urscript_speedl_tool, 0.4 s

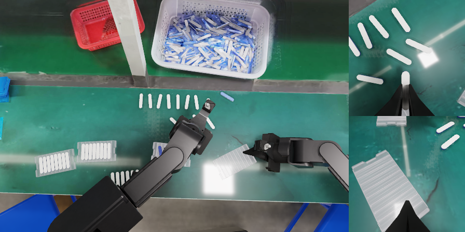R 218 878 137, -74 67 11, 14 0 99, 0. L 58 837 195, 19 92 34, 84 3 -55, 8. Camera 896, 0 96 28, 100 0 0

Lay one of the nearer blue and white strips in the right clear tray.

speedl(in_tool([0.004, 0.002, 0.000, 0.00, 0.00, 0.00]), a=5) # right
rq_move(255) # right
speedl(in_tool([-0.027, 0.120, -0.028, 0.09, -0.01, -0.22]), a=5) # left
rq_move(243) # left
